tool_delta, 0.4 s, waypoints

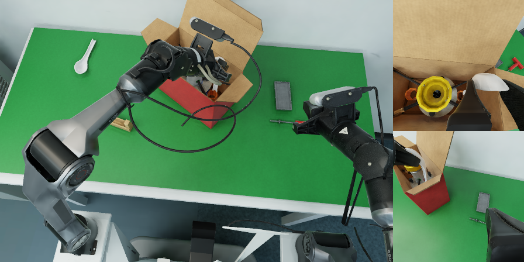R 265 610 309, -21 58 79, 97 0 26, 0. L 56 628 438, 51 72 47, 77 -13 -63, 39. Camera 861, 0 93 38, 100 0 0

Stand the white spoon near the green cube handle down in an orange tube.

R501500498500500500500 L484497513500500500461
